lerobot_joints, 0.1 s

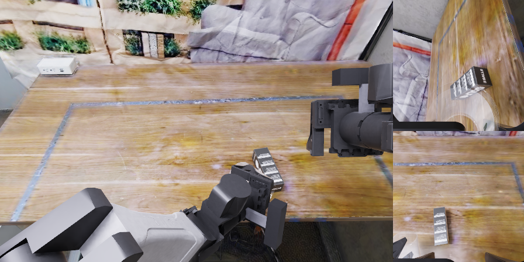R joints -1 73 72 -41 -1 0, 341 -250 231, 74 1 -67, 1 -100 0, 74. L joints -51 108 49 36 -3 70, 354 -102 92, 63 -68 -37, -47 4 -88, 67. Camera 4 21 647, 68 0 -73, -2 -100 -2
{"right_j1.pos": -0.8, "right_j2.pos": 73.1, "right_j3.pos": 72.0, "right_j4.pos": -41.1, "right_j5.pos": -0.9, "right_j6.pos": -0.4, "right_grip.pos": 100, "left_j1.pos": -50.7, "left_j2.pos": 107.6, "left_j3.pos": 49.1, "left_j4.pos": 36.5, "left_j5.pos": -3.2, "left_j6.pos": 70.2, "left_grip.pos": 90}

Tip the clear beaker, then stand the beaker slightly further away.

{"right_j1.pos": -0.8, "right_j2.pos": 73.1, "right_j3.pos": 72.0, "right_j4.pos": -41.1, "right_j5.pos": -0.9, "right_j6.pos": -0.4, "right_grip.pos": 100, "left_j1.pos": -50.7, "left_j2.pos": 107.3, "left_j3.pos": 48.2, "left_j4.pos": 37.7, "left_j5.pos": -4.1, "left_j6.pos": 71.4, "left_grip.pos": 36}
